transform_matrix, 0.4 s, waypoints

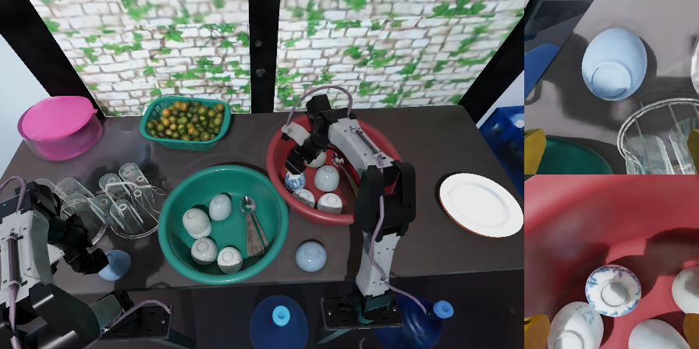R 433 -178 138, 24 33 -91, 79 -62 -1, 87. L 156 390 148, 6 -7 -100, 74 67 0, 93. Camera -125 -46 865, 57 -1 -82, -4 -100 -1
right matrix: 0.566 0.787 0.243 0.433 0.715 -0.616 0.330 -0.178 0.410 -0.013 -0.912 0.138; gripper: 0.087
left matrix: -0.670 0.740 0.056 0.156 0.737 0.672 -0.066 0.390 -0.086 -0.003 -0.996 0.148; gripper: 0.093

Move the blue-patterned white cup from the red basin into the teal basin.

right matrix: 0.568 0.788 0.239 0.429 0.715 -0.616 0.330 -0.178 0.407 -0.017 -0.913 0.036
left matrix: -0.670 0.740 0.057 0.156 0.737 0.672 -0.066 0.390 -0.087 -0.002 -0.996 0.147
